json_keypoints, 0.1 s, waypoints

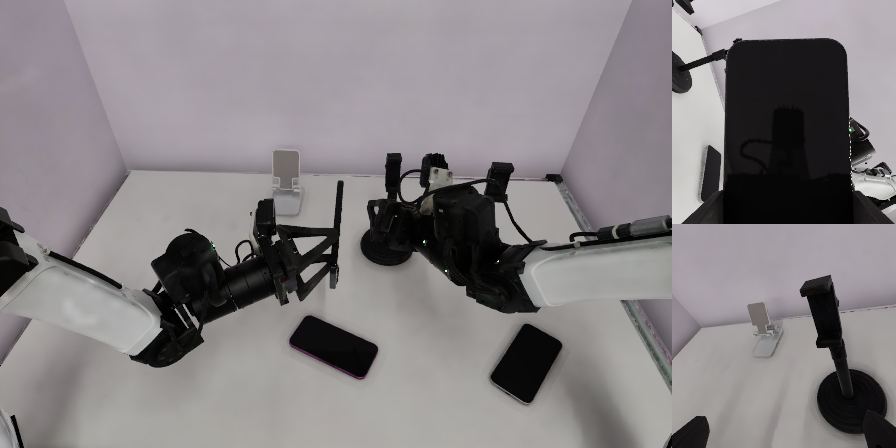R 391 -89 209, 89 38 -25, 28 -89 -35, 93. L 270 20 236, 43 -89 12, -31 -2 95, 72. Camera -170 4 676, 75 1 -67, 2 -100 1
{"right": {"points": [284.2, -134.9, 239.8, 375.2, -39.0, 229.4, 406.8, -139.9, 189.5]}, "left": {"points": [218.2, 126.8, 221.9, 255.7, 18.5, 280.0, 284.2, 20.5, 192.7]}}

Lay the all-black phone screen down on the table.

{"right": {"points": [262.8, -153.8, 246.4, 334.9, -42.3, 253.2, 377.5, -124.5, 186.0]}, "left": {"points": [218.5, 127.0, 222.4, 259.4, 18.7, 269.6, 280.6, 20.3, 203.0]}}
